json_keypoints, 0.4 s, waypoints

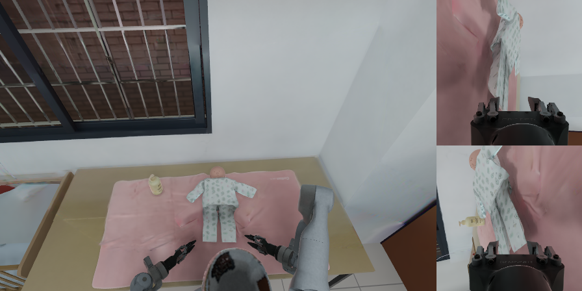R 361 -134 124, 55 70 -45, -32 -31 -89, 54. L 350 149 125, 65 -73 -22, 8 -21 97, 54. Camera -82 35 1307, 69 -3 -72, -4 -100 0
{"right": {"points": [294.4, -218.5, 177.7, 372.6, -122.5, 157.0, 348.8, -145.5, 91.2]}, "left": {"points": [271.6, 236.5, 151.1, 353.0, 141.5, 161.0, 346.9, 157.3, 89.4]}}

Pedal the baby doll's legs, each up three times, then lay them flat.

{"right": {"points": [295.7, -220.0, 178.8, 374.9, -124.6, 158.7, 351.2, -147.7, 92.4]}, "left": {"points": [274.7, 240.1, 151.1, 357.2, 146.0, 161.3, 351.2, 162.0, 89.4]}}
